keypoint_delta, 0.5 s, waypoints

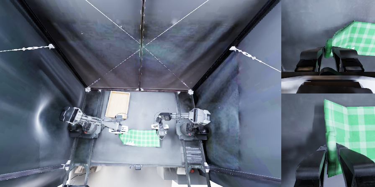R 200 1171 150, -1 80 -59, -100 0 1, 12. L -150 1099 156, -1 100 -2, 100 1 3, 14. Camera 1245, 2 90 44, 100 -3 0

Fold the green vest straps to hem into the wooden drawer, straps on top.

R497493499485499500508499500 L503493499490499498518500499
